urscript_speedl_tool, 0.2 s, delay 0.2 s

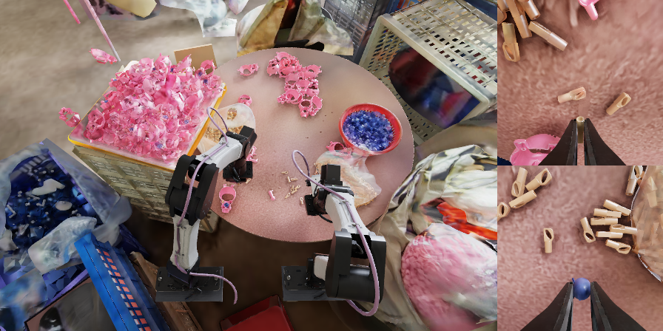R 207 935 332, -4 97 23, 99 1 13, 14. L -60 947 437, -2 100 -5, 100 2 1, 5. Camera 975, -2 88 47, 100 2 0

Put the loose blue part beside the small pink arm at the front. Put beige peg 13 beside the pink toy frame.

speedl(in_tool([-0.001, 0.000, 0.001, 0.00, 0.00, 0.00]), a=5) # right
rq_move(231) # right
speedl(in_tool([0.000, 0.000, 0.000, 0.01, 0.00, 0.00]), a=5) # left
rq_move(253) # left
